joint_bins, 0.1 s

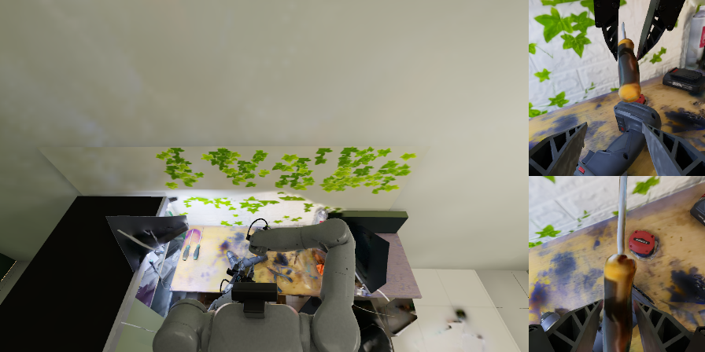R joints -1 -74 -28 -97 161 -22 -56, 437 22 168, 42 4 -91, -30 -94 -18, 27. L joints 126 -74 -73 -111 6 0 4, 346 82 130, 91 -29 -30, -35 -92 -15, 49. Camera -103 -43 1277, 67 4 -74, 3 -100 -3

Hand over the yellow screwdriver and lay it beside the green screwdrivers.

124 127 132 129 123 128 124 0 128 128 128 128 128 128 128 163
